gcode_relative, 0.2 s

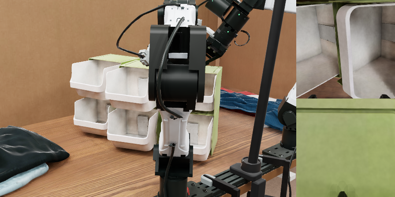R 243 -98 268, 48 31 -82, 54 -84 0, 0. L 165 66 262, 43 -53 -73, 33 -66 67, 44. Camera -562 789 489, 74 -61 -27, -64 -77 0

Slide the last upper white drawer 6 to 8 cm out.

T1 G91 G1 X-0.8 Y0.1 Z-6.7
T2 G91 G1 X-6.3 Y-5.5 Z0.0 A-0.2 B0.2 C0.1 S42.0
